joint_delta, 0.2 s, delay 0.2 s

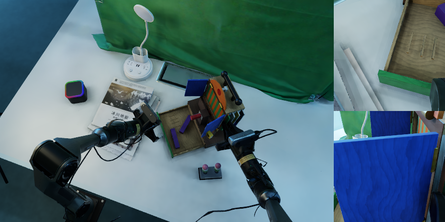R joints 13 98 -42 -38 -48 27, 416 -98 187, 75 63 -17, 63 -77 -6, 12. L joints -16 96 -42 67 -16 -48, 380 151 74, 61 -41 -67, -57 -82 -2, 0. Camera 31 -19 1020, 39 15 -91, 35 -94 0

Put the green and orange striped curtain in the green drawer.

R505505494501508499499 L598484573610325537500
